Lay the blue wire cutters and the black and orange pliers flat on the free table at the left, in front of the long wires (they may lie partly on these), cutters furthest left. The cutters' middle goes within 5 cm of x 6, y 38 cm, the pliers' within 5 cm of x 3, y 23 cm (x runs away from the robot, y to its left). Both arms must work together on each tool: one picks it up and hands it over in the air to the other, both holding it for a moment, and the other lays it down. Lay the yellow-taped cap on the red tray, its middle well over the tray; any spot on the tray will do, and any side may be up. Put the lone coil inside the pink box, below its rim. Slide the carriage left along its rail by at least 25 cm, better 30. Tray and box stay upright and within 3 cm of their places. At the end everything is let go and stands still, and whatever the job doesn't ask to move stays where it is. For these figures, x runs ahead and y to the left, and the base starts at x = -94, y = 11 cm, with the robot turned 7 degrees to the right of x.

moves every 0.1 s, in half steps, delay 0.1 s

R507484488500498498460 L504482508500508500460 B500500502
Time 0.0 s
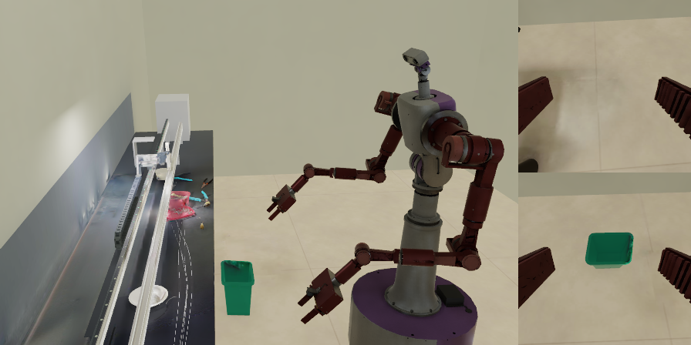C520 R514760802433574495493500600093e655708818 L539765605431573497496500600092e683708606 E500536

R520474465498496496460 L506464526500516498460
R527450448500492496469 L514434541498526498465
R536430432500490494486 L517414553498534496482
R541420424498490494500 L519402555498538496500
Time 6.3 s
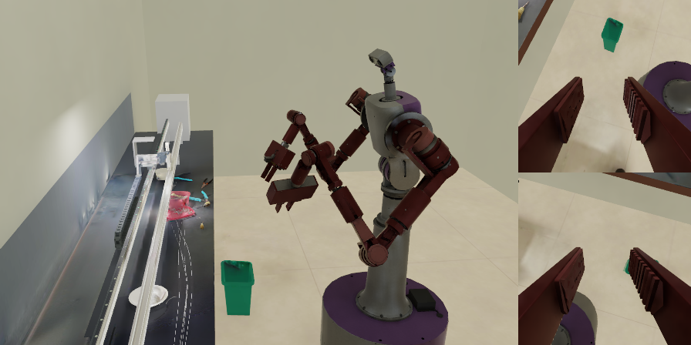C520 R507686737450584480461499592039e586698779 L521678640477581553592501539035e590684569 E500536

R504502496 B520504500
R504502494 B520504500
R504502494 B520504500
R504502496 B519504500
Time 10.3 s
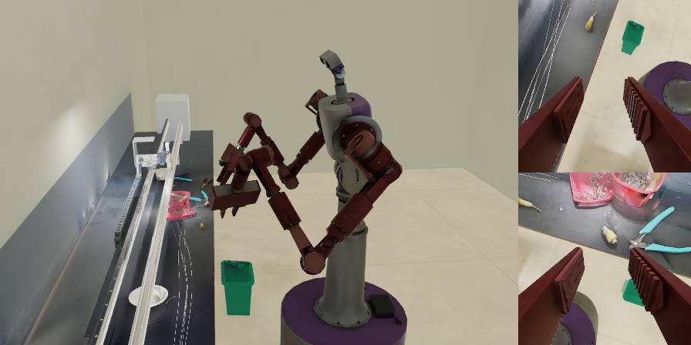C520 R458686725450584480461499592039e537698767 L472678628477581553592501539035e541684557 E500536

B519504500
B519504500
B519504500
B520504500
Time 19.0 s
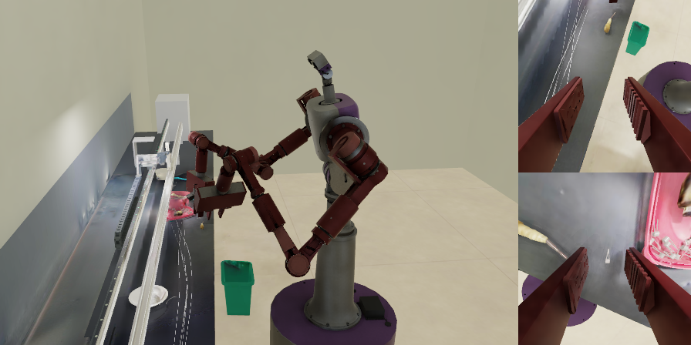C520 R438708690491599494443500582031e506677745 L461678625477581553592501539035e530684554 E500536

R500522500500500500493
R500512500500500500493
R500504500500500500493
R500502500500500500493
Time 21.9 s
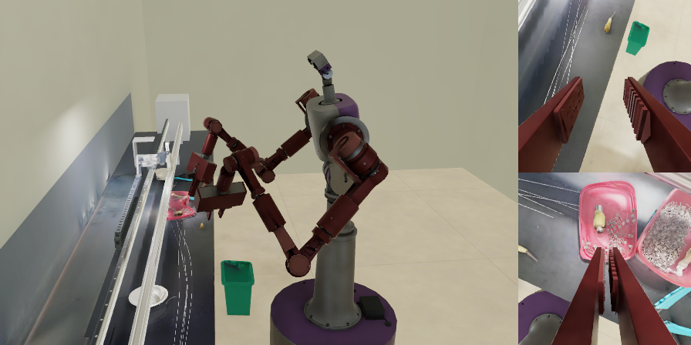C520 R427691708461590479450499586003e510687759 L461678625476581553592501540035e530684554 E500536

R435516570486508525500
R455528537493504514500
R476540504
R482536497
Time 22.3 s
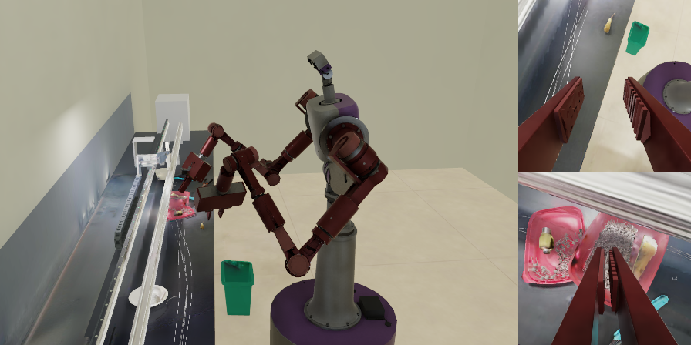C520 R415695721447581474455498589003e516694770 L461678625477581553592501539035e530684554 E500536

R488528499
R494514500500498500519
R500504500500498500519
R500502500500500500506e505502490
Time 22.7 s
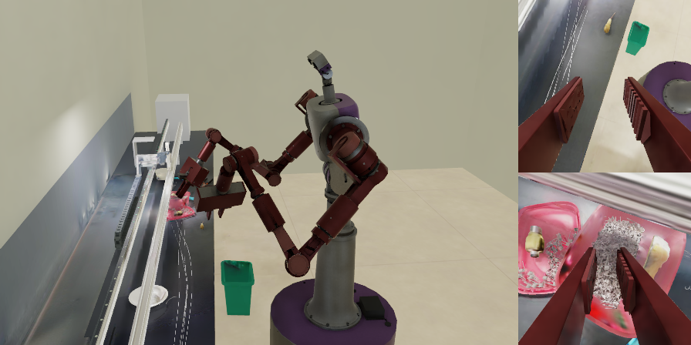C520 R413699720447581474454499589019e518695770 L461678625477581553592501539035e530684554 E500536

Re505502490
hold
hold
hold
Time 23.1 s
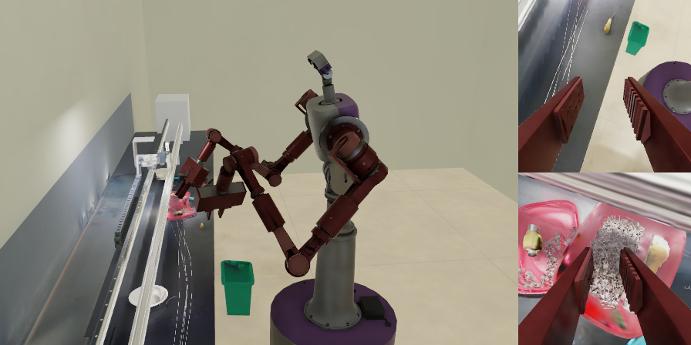C520 R413700720447581474454498589022e518695770 L461678625477581553592501539035e530684554 E500536

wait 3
R512482503
R524462507
R532460528500482500514
R539464549500462500514
R535482572500448498500
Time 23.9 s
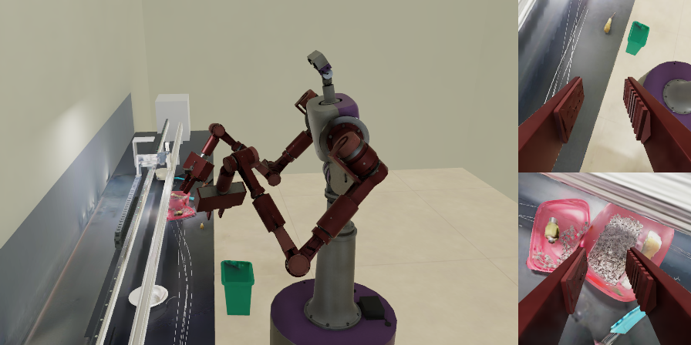C520 R419693723451581468444499583035e517695773 L461678625477581553592501540035e530684554 E500536

R531500584500436498500
R530506592500434498500
R530506592500434498500
R530506594500434498500
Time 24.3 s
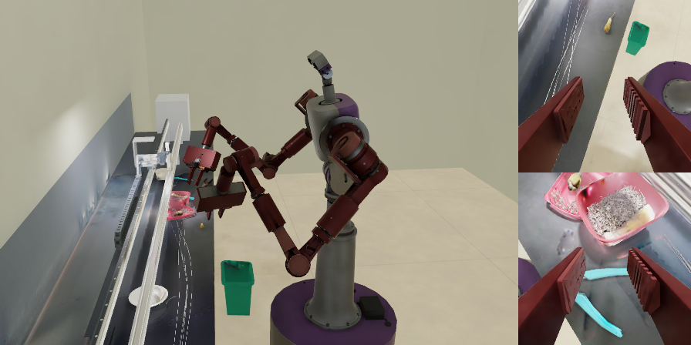C520 R427693740472582449411498546036e513692791 L461678625476581553592501540035e530684554 E500536

R530504592500434498500
R527508580500440498500
R522512568500444498500
R514526533500468500500
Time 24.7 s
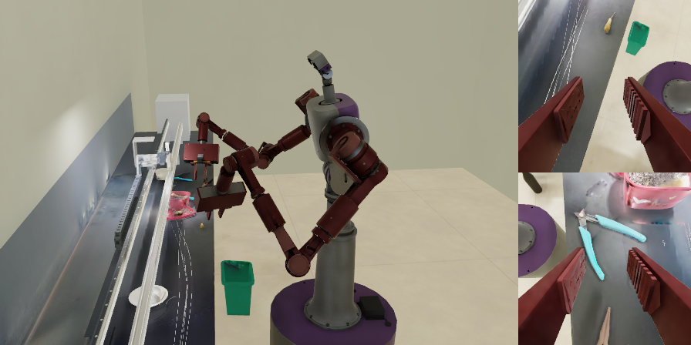C520 R433695759500582443400499498036e508685805 L461678625477581553592501540035e530684554 E500536

R506536502
R506524496
R502506500e503500510
R500502500e501498510
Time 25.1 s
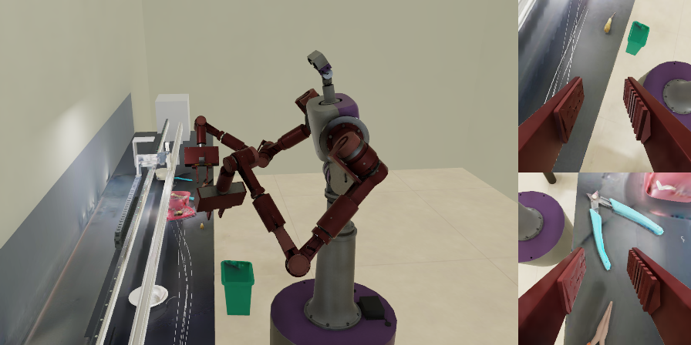C520 R435699761506582443401499489036e507684808 L461678625477581553592501540035e530684554 E500536

hold
hold
hold
R502520494502504498500
R505538490502508498500
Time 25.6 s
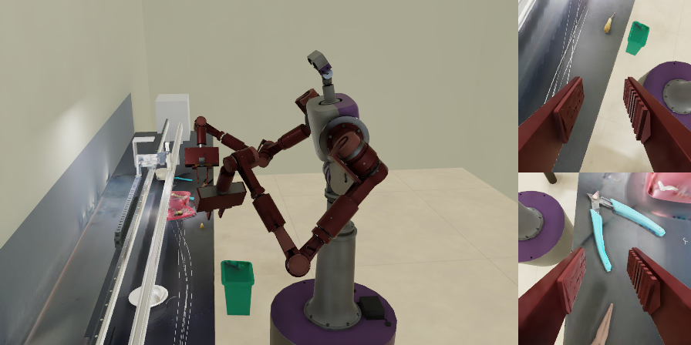C520 R435700761505582443401499489036e508684809 L461678625476581553592501540035e530684554 E500536

R505540488
R505534488
R503528488
R503526488
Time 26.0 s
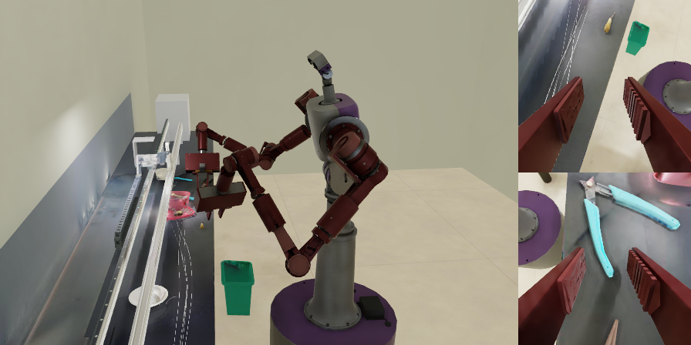C520 R435707758504582443400500493036e511687808 L461678625476581553592501540035e530684554 E500536

R502516494500502500464
R500504500500502500464
R500500500500500500488
R500500500500500500493
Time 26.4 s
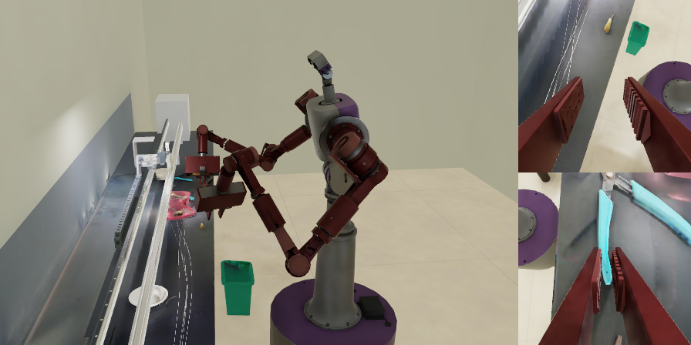C520 R435709757503582443400499493008e513688807 L461678625476581553592501540035e530684554 E500536

R500502500500500500493
R500502500500500500493
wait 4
R502480498 L491500515500504500500
R504460496 L482502531500508500500
R507436484 L468500556500516500500
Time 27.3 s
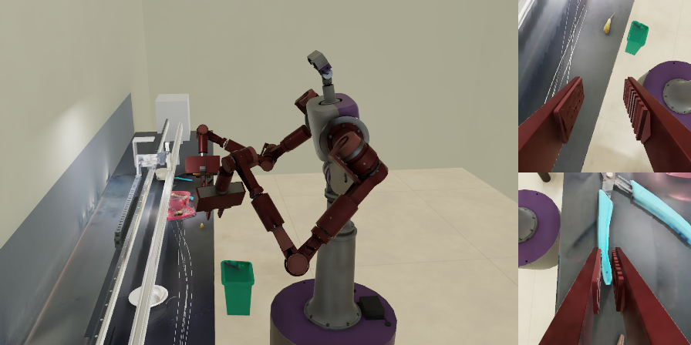C520 R436708757504583444400500493008e512688807 L460678627478582553593500538035e528683556 E500536

R508414474 L457500575498520500500
R508436434500496502493 L450500587500524500500
R511464398500494502493 L446500593500526500500
R511474384500492500493 L450498587500522498500
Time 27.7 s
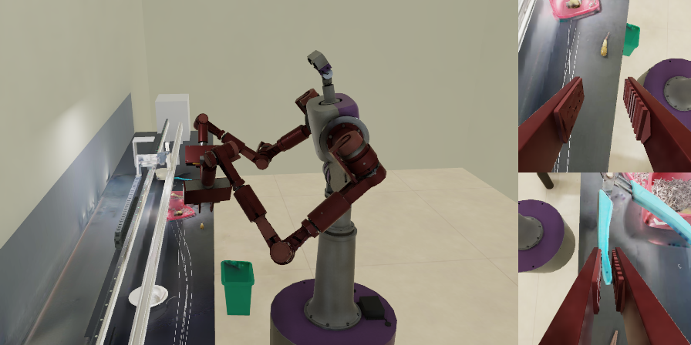C520 R438693747504582444400500492008e506685801 L450679643487582556598501522035e517678565 E500536

R511478384500494500493e476490444 L457498577500520500500
R507484384500494500493e479490445 L468500556500516500500
R505488384500494500493 L480500539500510500500
R501492380500494500493 L489500517
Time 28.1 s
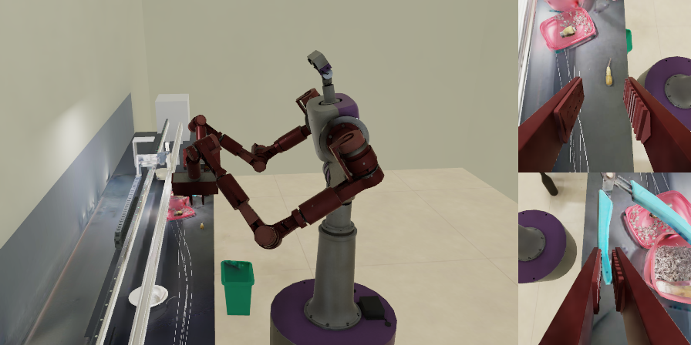C520 R440689722507582444401500488008e502683788 L442679659495582557600500508035e507672576 E500536

R499496382 L498500504
R499498382498496500493
R499498382498494500493
R499500390e495478416
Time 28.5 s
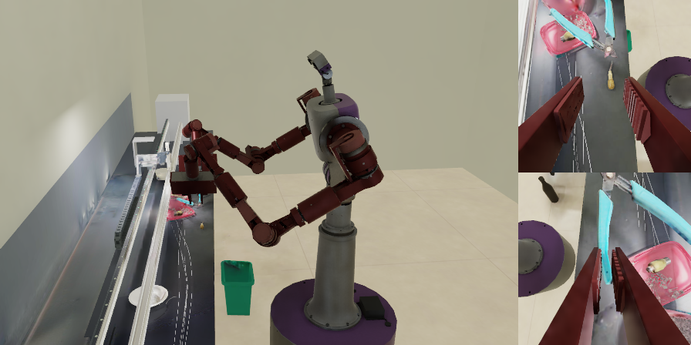C520 R439689697509582443401500485008e498679773 L441679660496582557600500507035e505671578 E500536

R498500398500496500493e499476418
R500498426
R501498452
R501500476
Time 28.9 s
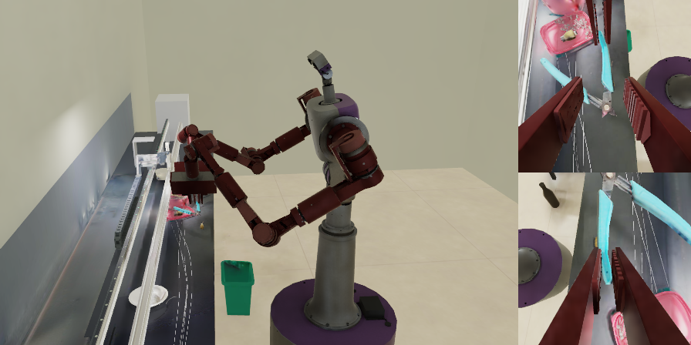C520 R439689678510582444402500482008e497675759 L441679660496582557600500507035e506671578 E500536

R500500494
hold
hold
L499518512
L498536526
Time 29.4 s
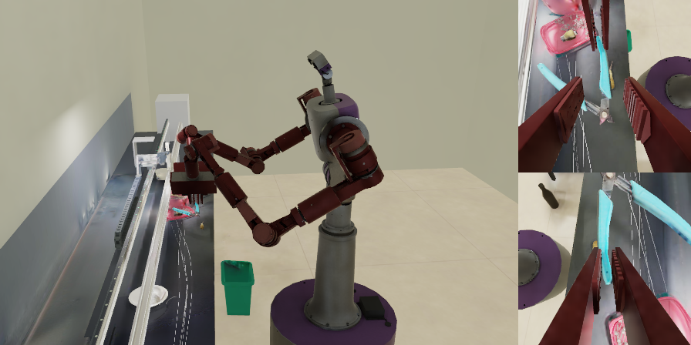C520 R439689676510582444402500483008e497675758 L441679660496582557600500507035e506671578 E500536

L500540528
L500536526
L501530522
L501526518
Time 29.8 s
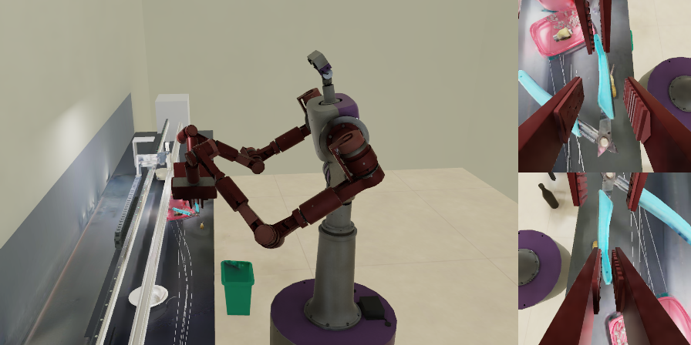C520 R438689676510582444402500483008e497675758 L441687666496582557600500507035e507674581 E500536

L500516508500500498466
L500506502500500498466
L500502500500500500486
L500500500500500500487
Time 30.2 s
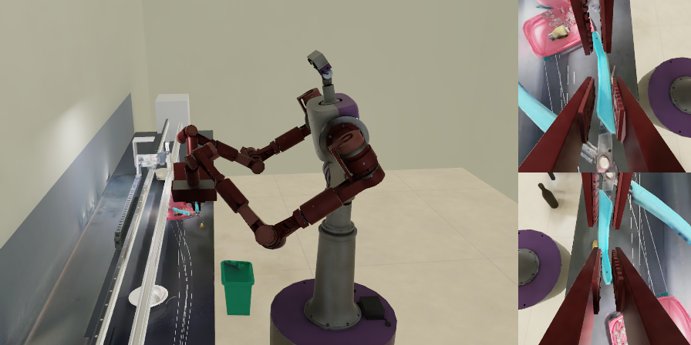C520 R438689677510582444401500483008e497674758 L440690667496582557600500507014e508675582 E500536

L500500500500500500487
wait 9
R500500500500498500524
R502500500500498500524
R502500500500500500512
hold
hold
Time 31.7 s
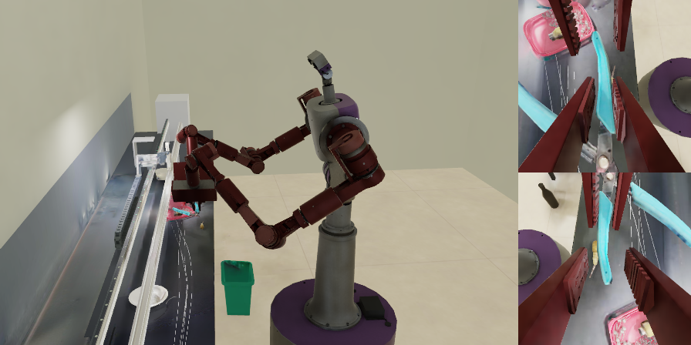C520 R438689676510582444402500482031e497674758 L440690667496582557600500507014e508675581 E500536

hold
R497484512 L505502480
R495468524 L508502460
R495462554500502500535 L512506429500492500490
R495460582500504500535 L518510405502484500490
R500482602498508500512e512524539 L521518389500478500490
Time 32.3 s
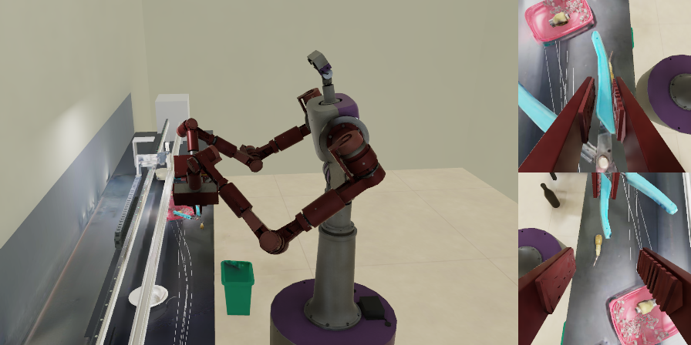C520 R438682685509582444402499483060e496674762 L443690657494581558599501510014e513678575 E500536

R503506614498512500500e527542548 L521522385500472498490
R505518619498514500500 L521522383500472498490
R507518617498512500500 L523522383500472500490
R505518619498512500500 L523522383500470500490
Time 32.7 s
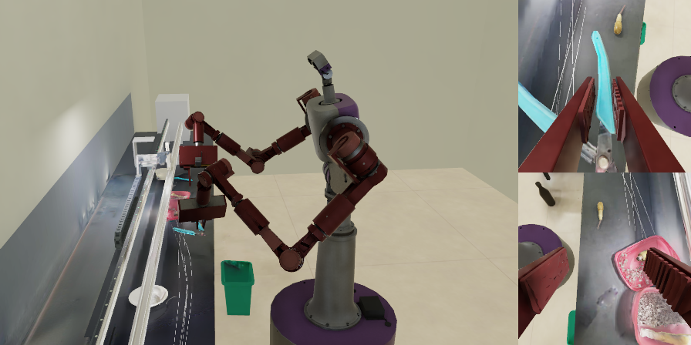C520 R438681709504581442400499491066e499680773 L447694632483581556595500530014e527685561 E500536

R505518619498512500500 L523524381500470498490
R507518617498512500500 L520536399500478500490
R507516617498512500500 L517548415498484500490
R505516619498512500500e532514594 L511548449500490498490
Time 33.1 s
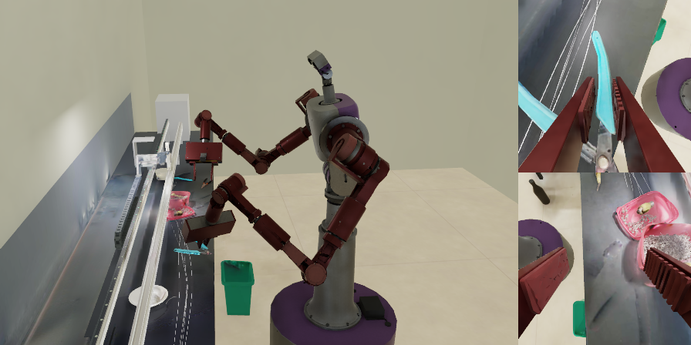C520 R440685734499580440400498500066e506686788 L452700609472581551588500548014e543690550 E500536

R505518619496512500500e536510600 L507546476
R504516621498512500500 L504536492
R506518621498512500500 L502526498
R506516619498512500500 L500512500
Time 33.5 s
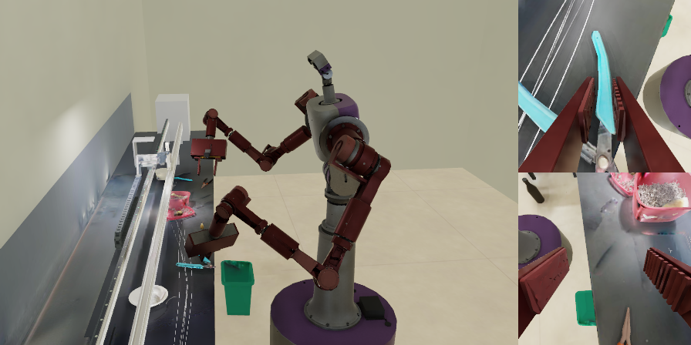C520 R441688759493579439400498508066e513688807 L453708603471581551587500550014e551692548 E500536

R506516619498512498500e545494587
R506516619498512500500e548488591
R506518619498514500500
R499524604498512500500
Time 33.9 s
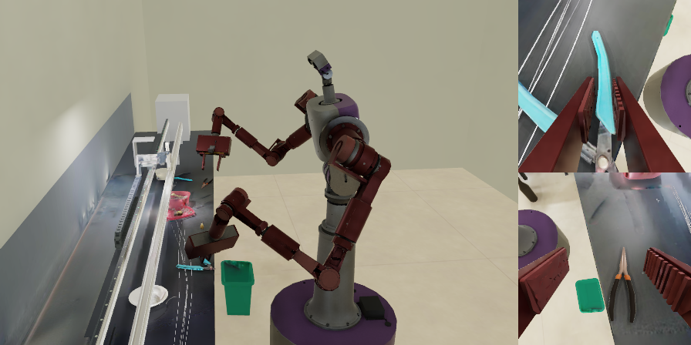C520 R442691785488578438402498517066e522687823 L453709603471581550587499550014e552692548 E500536

R494530590498510500500
R487532543498506498500e522492529
R482532501e507498512
R490518493
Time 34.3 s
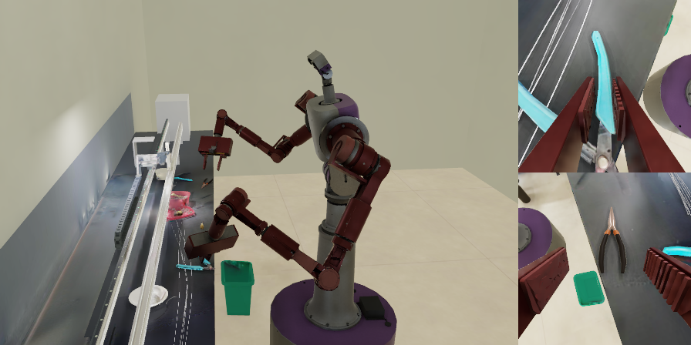C520 R441697799485577438403499523066e528685831 L453709604471581551587499550014e552692548 E500536

R498504498
hold
hold
R493518490502502502500 L500502500500500500514
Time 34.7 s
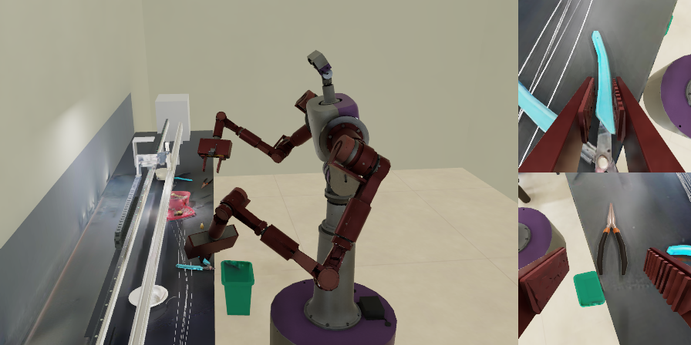C520 R440699799485577438403500523066e528686831 L453709604471581551587499550014e552692548 E500536

R485538479 L500502498500500500513
R487540477 L505486490500500500507
R489534481 L511470483
R493528484 L515444489498504500508
